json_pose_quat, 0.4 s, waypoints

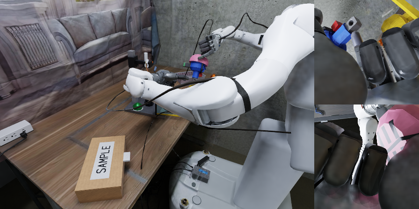R 355 -33 318, 62 64 -45, 38 -75 -54, 75, tips -53 -119 236, -53 -213 236, -13 -140 136, 7 -140 130, 21 -146 122. L 356 106 247, -85 -41 -32, 52 -73 -45, 47, tips -64 142 221, -64 199 221, -25 149 130, -6 151 126, 10 156 118. Camera 98 807 546, 44 -74 -51, -86 -51 0
{"right": {"position": [0.355, -0.033, 0.318], "rotation": [0.347, -0.849, -0.066, -0.394], "gripper": 0.075, "thumb": [-0.053, -0.119, 0.236], "index": [-0.053, -0.213, 0.236], "middle": [-0.013, -0.140, 0.136], "ring": [0.007, -0.140, 0.130], "little": [0.021, -0.146, 0.122]}, "left": {"position": [0.356, 0.106, 0.247], "rotation": [0.012, -0.723, -0.368, 0.585], "gripper": 0.047, "thumb": [-0.064, 0.142, 0.221], "index": [-0.064, 0.199, 0.221], "middle": [-0.025, 0.149, 0.130], "ring": [-0.006, 0.151, 0.126], "little": [0.010, 0.156, 0.118]}}

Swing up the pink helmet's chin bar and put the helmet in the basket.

{"right": {"position": [0.405, -0.159, 0.260], "rotation": [0.142, -0.921, -0.112, -0.346], "gripper": 0.032}, "left": {"position": [0.345, 0.077, 0.215], "rotation": [0.004, -0.868, -0.295, 0.400], "gripper": 0.050}}
